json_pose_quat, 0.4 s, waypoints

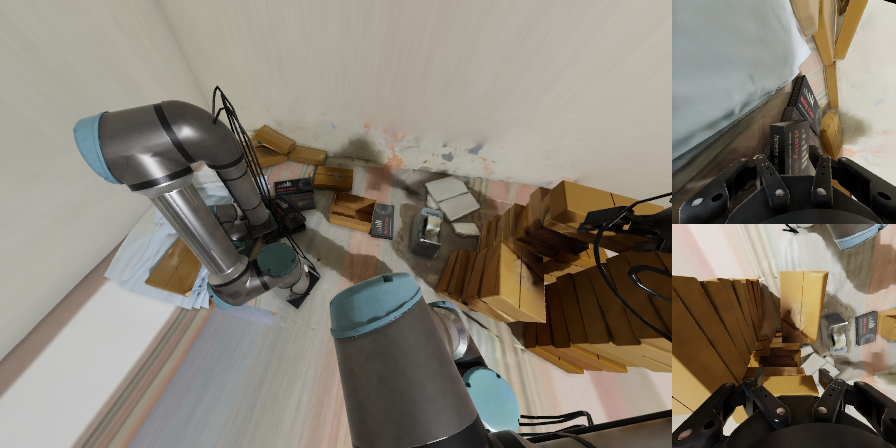R 381 -367 414, 48 1 -88, -2 100 0, 87. L 227 604 56, 81 -8 -58, 55 -20 81, 63. Camera -124 2 760, 50 33 -80, 55 -84 0
{"right": {"position": [0.381, -0.367, 0.414], "rotation": [0.245, -0.011, 0.969, 0.004], "gripper": 0.087}, "left": {"position": [0.227, 0.604, 0.056], "rotation": [0.319, 0.700, 0.545, 0.333], "gripper": 0.063}}

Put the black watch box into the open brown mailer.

{"left": {"position": [0.231, 0.602, 0.069], "gripper": 0.062}}
